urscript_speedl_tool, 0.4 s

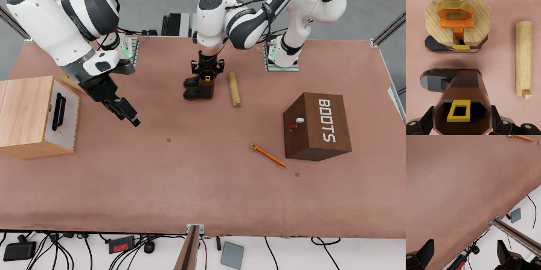R -237 538 230, 31 87 -38, 76 -47 -46, 88. L 21 715 538, 0 100 0, 100 0 5, 75. Camera 936, 0 95 32, 100 0 0

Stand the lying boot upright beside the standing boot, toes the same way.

speedl(in_tool([0.000, 0.000, 0.000, 0.00, 0.00, 0.00]), a=5) # right
rq_move(0) # right
speedl(in_tool([0.038, 0.002, 0.046, 0.00, -0.09, -0.03]), a=5) # left
rq_move(156) # left
